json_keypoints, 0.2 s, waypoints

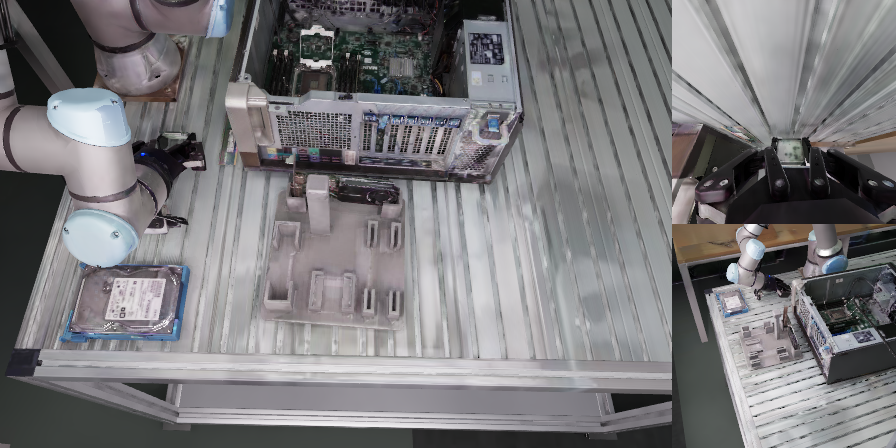R 183 103 25, -85 0 -53, 1 -100 0, 44. Camera 682 388 700, -46 -1 -89, -3 100 0
{"arm": {"points": [285.0, 103.6, 88.7, 183.3, 135.2, 24.8, 183.7, 71.1, 24.7]}}

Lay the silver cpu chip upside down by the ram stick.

{"arm": {"points": [285.3, 103.7, 84.7, 183.2, 141.3, 21.3, 183.6, 65.1, 21.4]}}
